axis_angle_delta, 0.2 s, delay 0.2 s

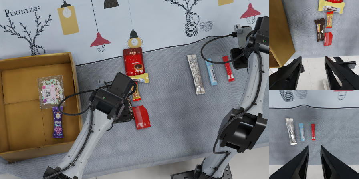R 363 -424 148, 17 0 -99, 0 -100 0, 32. L 256 28 159, 3 -2 -100, -4 -100 2, 60. Camera 32 3 1419, 23 -4 -97, -19 -98 0

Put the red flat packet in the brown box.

right rotation: -0.74 -0.60 -0.30 0.1; gripper: 3.2
left position: -0.9 -5.2 -0.3; rotation: 0.38 0.09 0.92 3.2; gripper: 6.0
